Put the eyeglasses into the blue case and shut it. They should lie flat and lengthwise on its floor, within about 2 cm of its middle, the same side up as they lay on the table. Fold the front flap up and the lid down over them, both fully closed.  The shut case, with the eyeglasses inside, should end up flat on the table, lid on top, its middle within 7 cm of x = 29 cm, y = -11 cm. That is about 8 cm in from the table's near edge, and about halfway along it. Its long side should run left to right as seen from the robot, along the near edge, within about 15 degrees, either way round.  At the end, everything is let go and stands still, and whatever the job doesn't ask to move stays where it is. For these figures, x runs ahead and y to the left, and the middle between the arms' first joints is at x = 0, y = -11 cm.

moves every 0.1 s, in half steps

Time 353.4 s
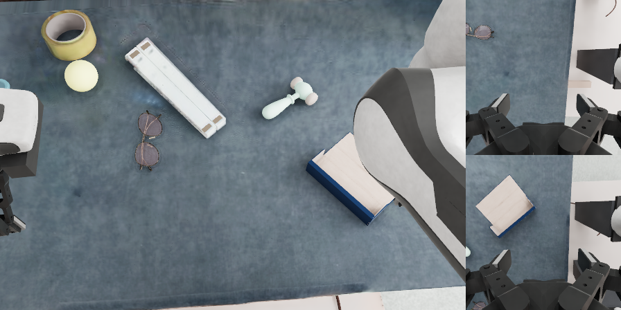C561 R554643320500600499509499400085e566558204 L427642310502600501511501401085e441557192

R477514511502490502485
R451528522504480504485
R436538527504476504488
R442536527504476504500
R444530528504476504500
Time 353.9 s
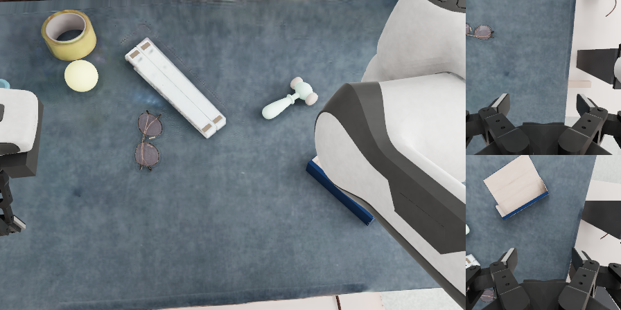C561 R542649325497600502528503404070e567554211 L427642310502600501511501401085e441557192

R444532528504478504500
R440534527504478504500
R442534529503476506500
R442532527503476506500
R442534527504476504500
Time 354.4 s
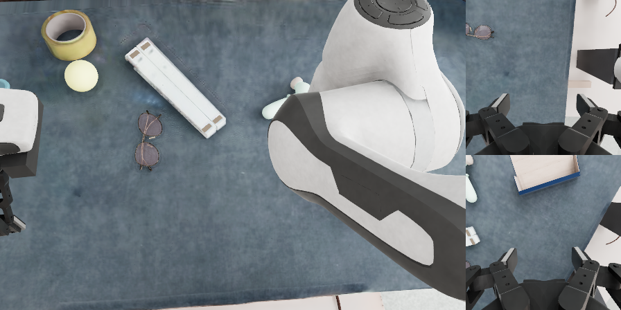C561 R527658332492600504548507413070e566551224 L427642310502600501511501401085e441557192

R442532527504476504500
R442532527504478504500
R442532529503478506500
R440534527503476506500
R440534527503476506500
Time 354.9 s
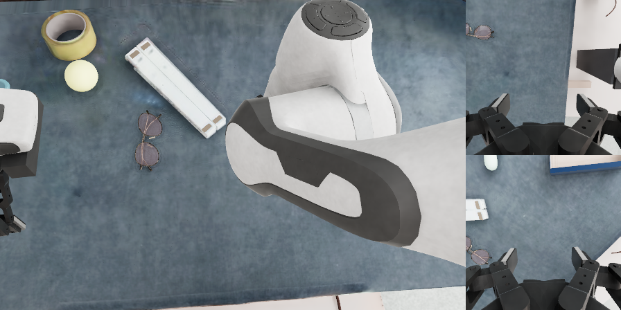C561 R512666339487599505566513426070e561549239 L427642310502600501511501401085e441557192

R442532527504476504500
R442532529504476504500
R442532527504478504500
R442534527503478506500
R442534527503476506500
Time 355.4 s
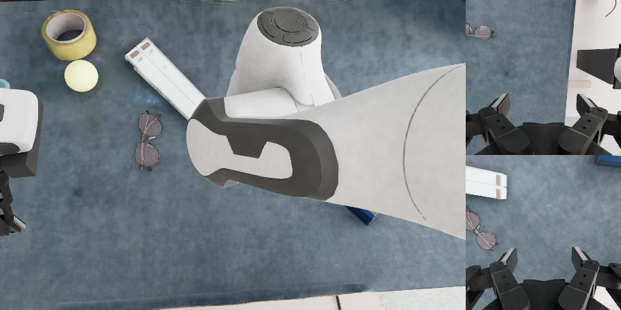C561 R498675346482598506580518442070e553551254 L427642310502600501511501401085e441557192

R442532527504476504500
R440534527504476504500
R440534527504476504500
R442534527501476506500
R442532529504478504500
